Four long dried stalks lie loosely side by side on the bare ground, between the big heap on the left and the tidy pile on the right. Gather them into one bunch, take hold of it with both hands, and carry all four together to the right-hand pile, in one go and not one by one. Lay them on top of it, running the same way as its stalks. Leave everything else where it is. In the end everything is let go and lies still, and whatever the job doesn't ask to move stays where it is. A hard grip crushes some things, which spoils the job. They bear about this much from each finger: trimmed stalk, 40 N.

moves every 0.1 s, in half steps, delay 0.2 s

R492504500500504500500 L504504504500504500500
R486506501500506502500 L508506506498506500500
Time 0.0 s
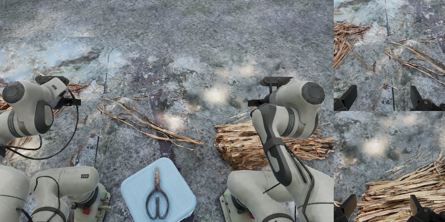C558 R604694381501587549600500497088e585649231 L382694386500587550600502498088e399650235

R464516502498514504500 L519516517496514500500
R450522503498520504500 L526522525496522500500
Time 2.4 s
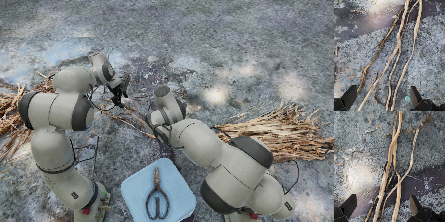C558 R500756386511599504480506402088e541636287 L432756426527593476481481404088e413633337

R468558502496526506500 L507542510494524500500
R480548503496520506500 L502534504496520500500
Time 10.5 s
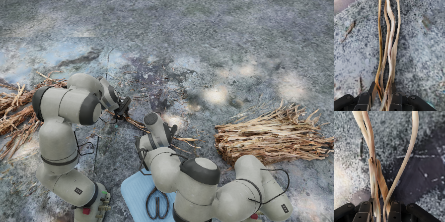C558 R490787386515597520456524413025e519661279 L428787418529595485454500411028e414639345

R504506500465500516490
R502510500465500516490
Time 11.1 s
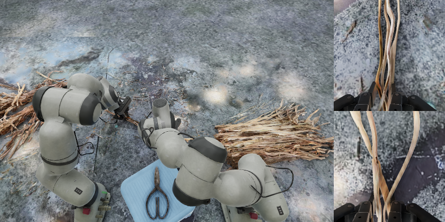C558 R491786386504600497455500411025e522654293 L428787419529595486455500411027e414639345

R502510498
R502510498
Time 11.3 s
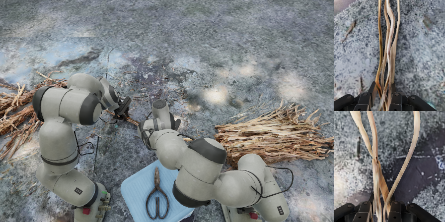C558 R491786386504600499455501411025e522654293 L428787418529595485455500411027e414639345

R502510498
R502510498
R502510498
R502510498
R502510498
R502510498
R502510498
R502502498 L500496500
R502494500 L500492500
R502486500 L500484500
R502480500 L500478502
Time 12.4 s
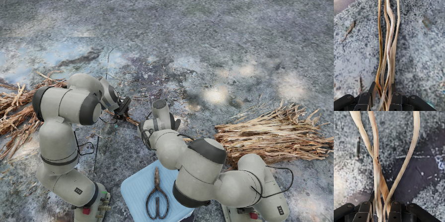C558 R491786386505600499455501411025e522654293 L428787418529595485455500411027e414639344

R502474498 L502478502
R502474498 L502478502
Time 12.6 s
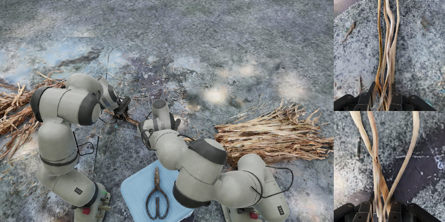C558 R491785386505600499455501411025e523654292 L428785418529595485454500411027e413638344

R504478498 L502482504
R502480500 L502486504
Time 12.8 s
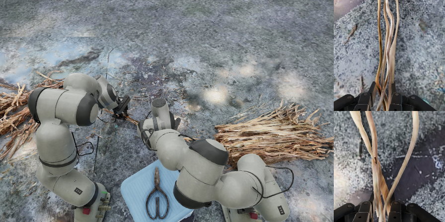C558 R491783386505600499455501411025e523653291 L428783418529594485454500411027e413637342

R502488498 L502494504
R502494498 L502498504
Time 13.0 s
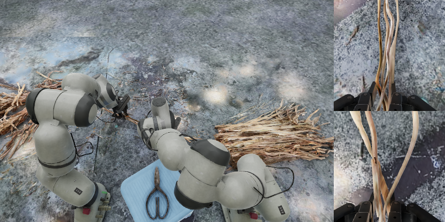C558 R491781386505600499455501411025e524652291 L428781418529594485454500411027e412636341

R502496498 L502500504
R502496500 L502500504
